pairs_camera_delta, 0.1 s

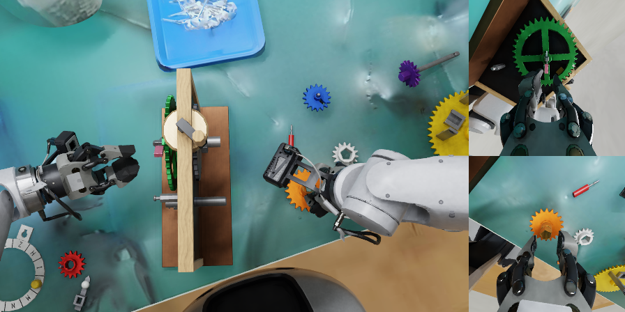R 150 60 891, -22 4 98, 50 -86 15, 40. L -175 2 809, 91 -30 27, -9 -81 -58, 17. Camera 946, 0 -18 -98

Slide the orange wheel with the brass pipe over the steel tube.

R: position x=-1 y=+1 z=+3 rotation rx=+0.0 ry=-0.1 rz=-0.1 grip=+1 | L: position x=+0 y=+0 z=+0 grip=-1
